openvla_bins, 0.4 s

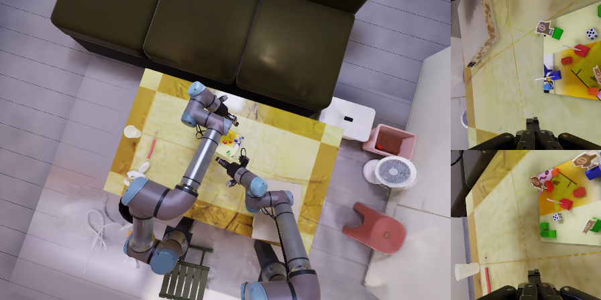R -39 53 1041, -63 -36 69, 55 42 72, 0. L 59 -144 1053, 64 41 65, -58 -30 76, 1. Camera 1167, 0 -6 -100

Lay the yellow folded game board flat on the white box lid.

128 129 127 128 128 128 1 128 128 128 129 128 127 1
